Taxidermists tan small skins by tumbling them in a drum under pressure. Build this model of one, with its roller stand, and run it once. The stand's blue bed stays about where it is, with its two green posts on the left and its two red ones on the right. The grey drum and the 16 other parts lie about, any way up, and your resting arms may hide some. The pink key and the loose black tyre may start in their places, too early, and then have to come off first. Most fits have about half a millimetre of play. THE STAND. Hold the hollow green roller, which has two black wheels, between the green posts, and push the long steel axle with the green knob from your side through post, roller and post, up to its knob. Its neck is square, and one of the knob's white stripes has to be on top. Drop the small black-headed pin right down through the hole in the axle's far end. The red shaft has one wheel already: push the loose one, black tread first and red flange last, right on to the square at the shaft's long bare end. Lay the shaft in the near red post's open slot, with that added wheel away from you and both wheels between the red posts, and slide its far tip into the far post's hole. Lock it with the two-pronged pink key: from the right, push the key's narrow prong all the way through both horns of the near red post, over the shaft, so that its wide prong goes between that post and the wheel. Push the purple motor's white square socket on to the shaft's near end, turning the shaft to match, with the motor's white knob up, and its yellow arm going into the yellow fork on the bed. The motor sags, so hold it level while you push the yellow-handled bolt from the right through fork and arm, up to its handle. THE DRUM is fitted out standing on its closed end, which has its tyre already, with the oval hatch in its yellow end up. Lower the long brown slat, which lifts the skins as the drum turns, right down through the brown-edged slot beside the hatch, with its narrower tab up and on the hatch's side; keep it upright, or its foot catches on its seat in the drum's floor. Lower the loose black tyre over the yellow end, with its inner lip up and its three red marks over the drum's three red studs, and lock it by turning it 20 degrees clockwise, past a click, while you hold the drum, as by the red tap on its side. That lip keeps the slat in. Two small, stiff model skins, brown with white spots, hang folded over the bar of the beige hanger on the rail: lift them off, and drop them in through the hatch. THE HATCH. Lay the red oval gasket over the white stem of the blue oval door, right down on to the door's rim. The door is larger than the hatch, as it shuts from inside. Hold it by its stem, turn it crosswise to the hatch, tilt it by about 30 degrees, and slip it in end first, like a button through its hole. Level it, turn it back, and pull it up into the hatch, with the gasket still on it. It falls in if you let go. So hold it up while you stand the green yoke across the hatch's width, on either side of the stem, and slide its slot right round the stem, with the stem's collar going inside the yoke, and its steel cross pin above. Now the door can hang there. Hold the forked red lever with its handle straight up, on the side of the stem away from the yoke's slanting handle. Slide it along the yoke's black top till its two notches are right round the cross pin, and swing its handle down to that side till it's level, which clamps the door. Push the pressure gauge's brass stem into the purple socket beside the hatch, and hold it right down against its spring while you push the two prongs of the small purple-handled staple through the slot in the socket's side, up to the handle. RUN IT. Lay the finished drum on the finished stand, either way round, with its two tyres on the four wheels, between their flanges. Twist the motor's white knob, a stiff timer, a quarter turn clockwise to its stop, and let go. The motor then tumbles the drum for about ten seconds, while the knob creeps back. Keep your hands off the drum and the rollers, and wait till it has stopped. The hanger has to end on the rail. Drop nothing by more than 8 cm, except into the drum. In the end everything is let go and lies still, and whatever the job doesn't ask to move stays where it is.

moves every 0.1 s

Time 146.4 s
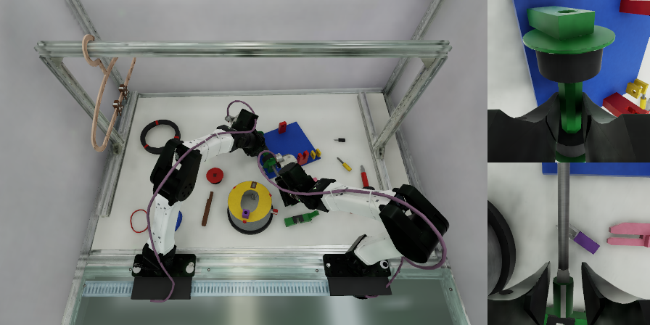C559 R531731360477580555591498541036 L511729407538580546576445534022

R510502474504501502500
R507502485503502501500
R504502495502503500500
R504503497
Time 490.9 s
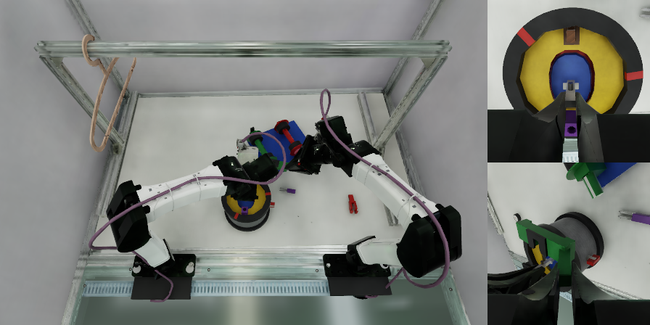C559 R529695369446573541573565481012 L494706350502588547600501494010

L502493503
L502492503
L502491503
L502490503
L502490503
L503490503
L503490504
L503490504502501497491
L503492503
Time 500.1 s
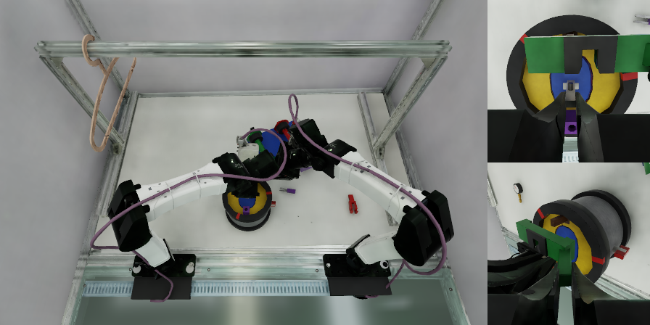C559 R511696360439574529576565495012 L495703352502588548600500496010

R485516491
R491508498
R495500504503501501490
R497498504503501501490
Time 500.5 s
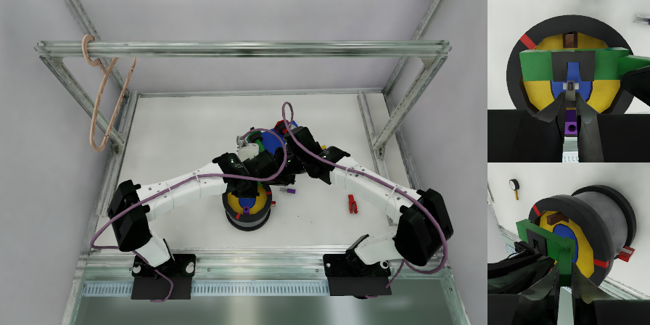C559 R509699358439574529576565496012 L495703352502588548600500496010

R497500502
R498500502
R498500501
hold
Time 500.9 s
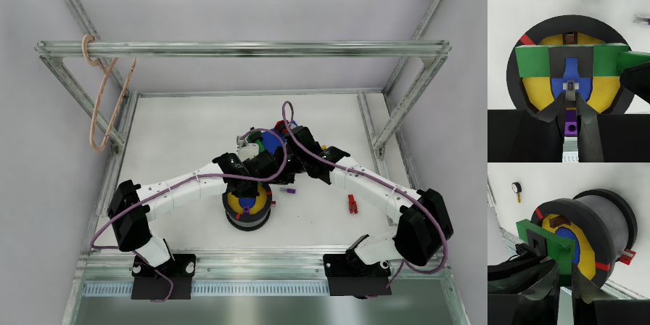C559 R508699359439573531576565496012 L495703352502588548600500496010

R499501498
R500502498
hold
hold
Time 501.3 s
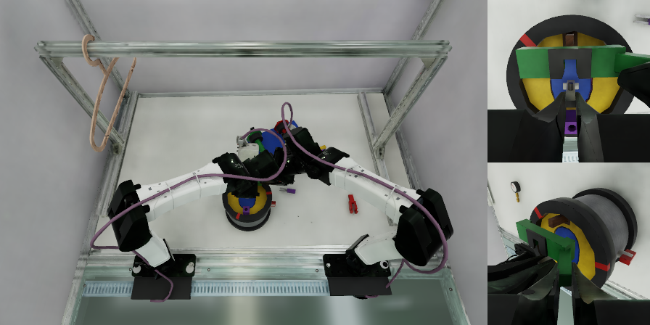C559 R508699359439573531576565496012 L495703352502588548600500496010

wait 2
R499499498
R497500495
R497502494
R497504494501500501490
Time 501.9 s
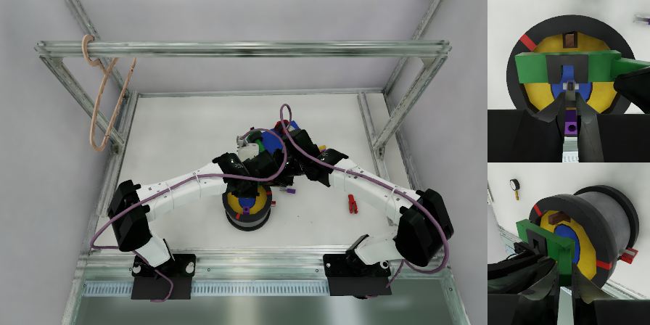C559 R508700357439573530576565497012 L495703352502588548600500496010

R499506497
R499507499
R499507500
R498508500
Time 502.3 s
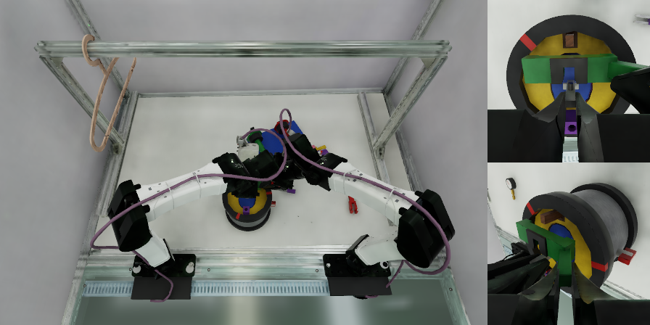C559 R508703356439573530576565496012 L495703352502588548600500496010

R498508499
R498508499
R498506499
R499505500
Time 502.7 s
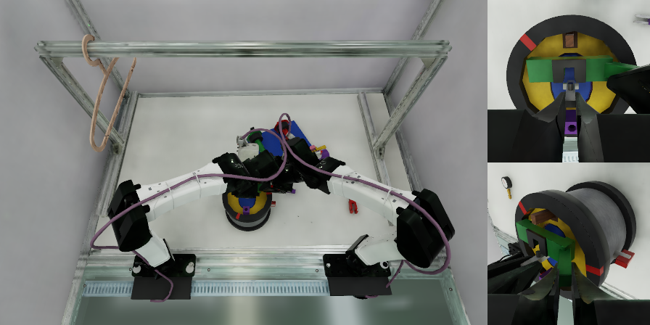C559 R508706355439573530576565496012 L495703352502588548600500496010

R499505500
R500505499
R500505499500500500490
R500502499
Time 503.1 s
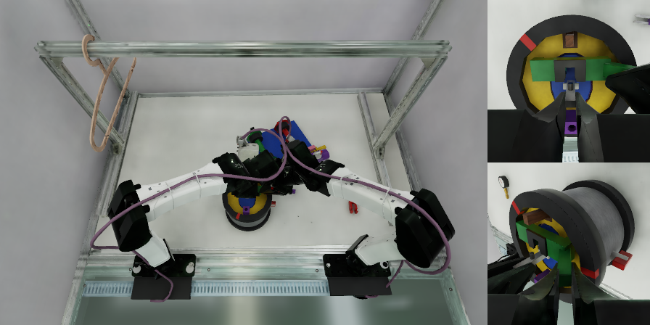C559 R508708355439573530576565496012 L495703352502588548600500496010

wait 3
R500501499 L500499500
R501501497
R501501496
R501501495
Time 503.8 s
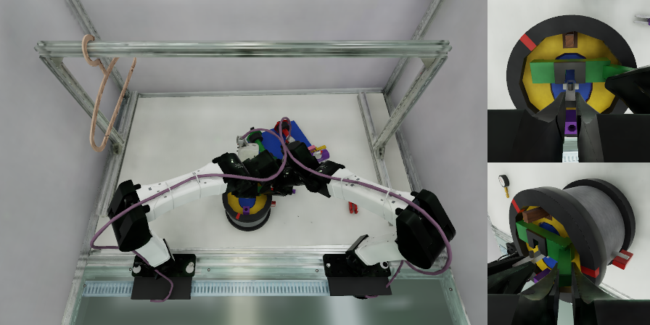C559 R508708354438573530575565497012 L495703352502588548600500496010

R500501494
R500501494
R500501494
R501501494
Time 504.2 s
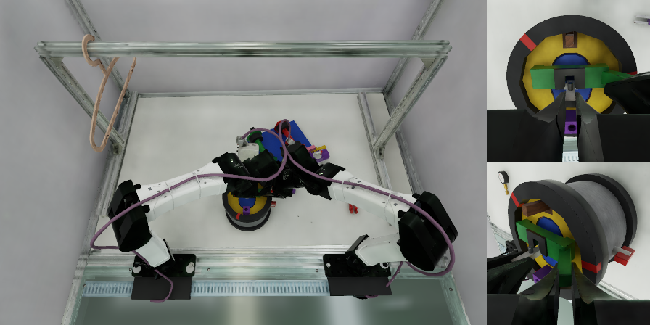C559 R507708352438573530575566497012 L495703352502588548600500496010

R501501494
R501501493
R501501493
R501501493
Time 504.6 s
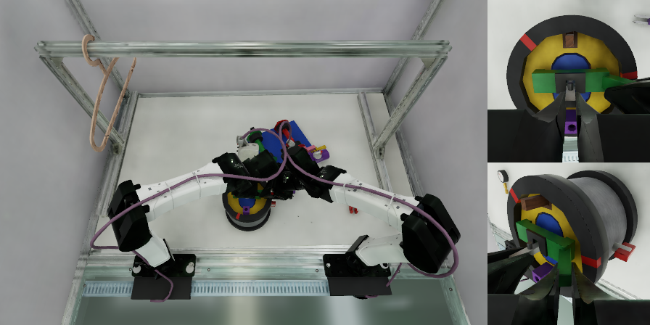C559 R508708351438572531576565497012 L495703352502588548600500496010

R500501494
R500501494
R500501495
R501501496
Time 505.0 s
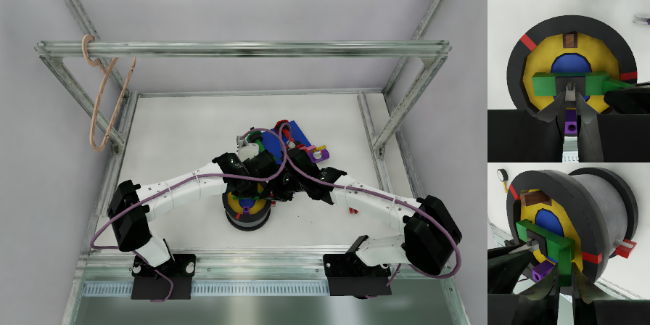C559 R507708350439572532576565497012 L495703352502588548600500496010

R501501497
R501501498
R501501498
R501501498
R501501498
R501501498
R501501498
R501501498
R501501498
R500501498
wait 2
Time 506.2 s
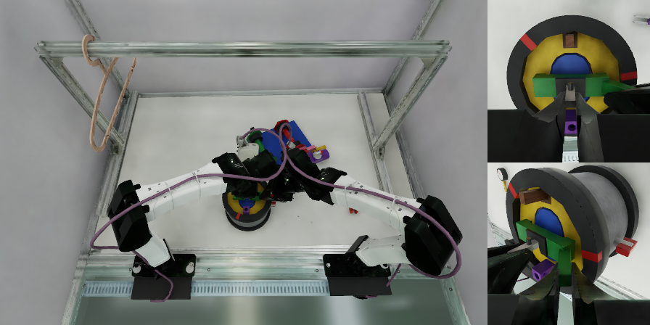C559 R507708349439573531576565496012 L495703352503588548600500496010

hold
R500501499
R500501498
R500501498
R500501498
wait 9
R501501499499500500514 L500500500500500500518
R501501499499500500510 L500500500500500500518
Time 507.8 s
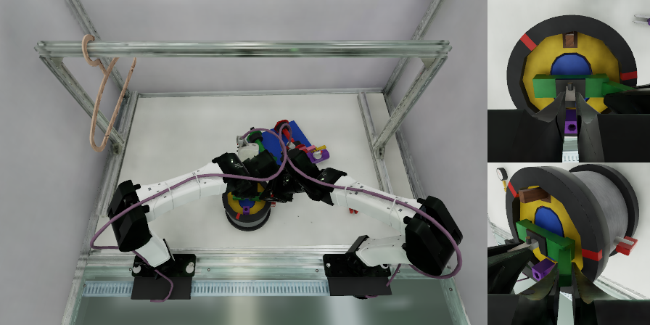C559 R507708349439573531576565496018 L495703352503588548600500496017

R501501499499500500509 L500500500500500500516
hold
R501501502
R501501502
R501501502
R501500501
hold
R511497494498500497500 L493495488499499502500
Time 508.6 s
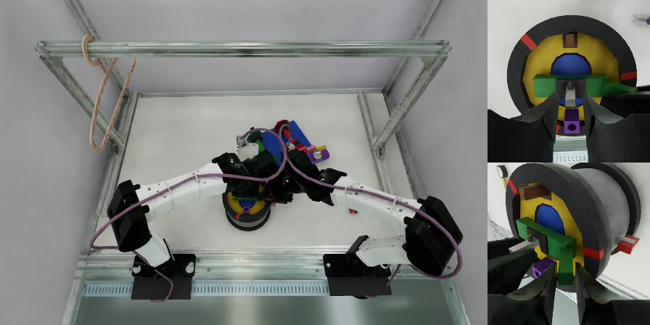C559 R507708348438573530575566496022 L495703351503588548600500496026

R521494486495500495500 L486490476498498505500
R529484482496499495514 L481482467497499506525
R533476481497499495514 L478477465496500507525
R532476492500499493511 L464473475494501509519
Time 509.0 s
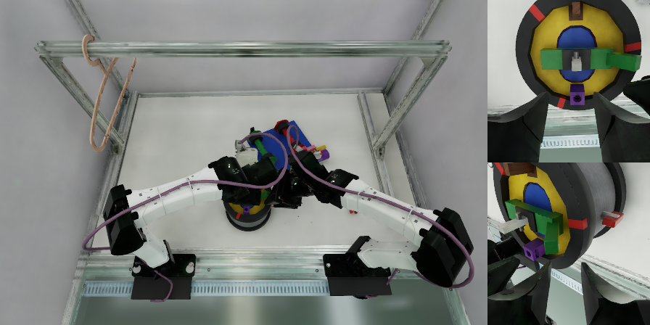C559 R515705342442577527578562493035 L492697343501588547600502493050

R528478503503499492500 L450471485492502512500
R536488519503498485500 L443473494490503513500
R547499529501498478500 L441475499488504513500
R563505538498497471500 L446492510484507513500
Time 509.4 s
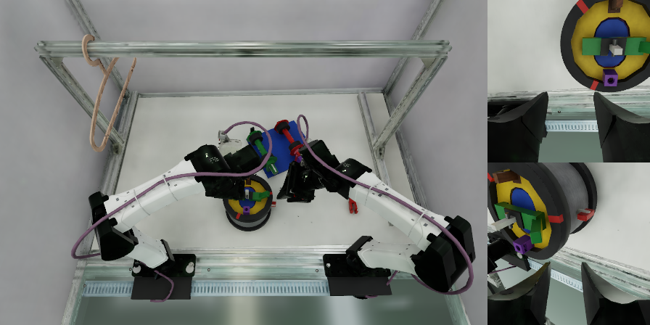C559 R525702347452584526585551492035 L478686344495590543599509494051

R573510540494496467500 L452507519480510512500
R581513536491493467500 L452528534476511511500
R584515532488491469500 L453542544474512509500
R586519523485489473500 L451555546473513505500
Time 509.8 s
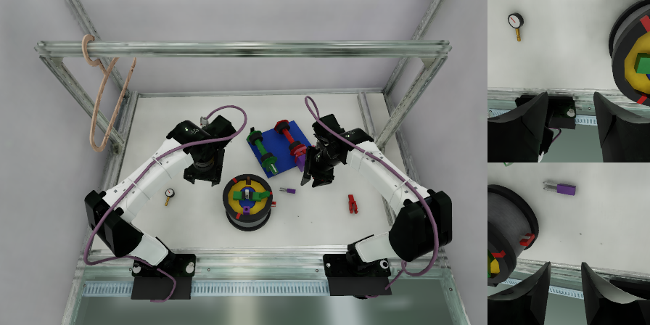C559 R547706360478596516596524487035 L460690356485595527598518493051

R586522518482488476500 L450563546474514501500
R586526509479487480500 L445566536476513496500
R584528504478487484500 L441566530478513492500
R576528498479487489500 L442563519480511490500
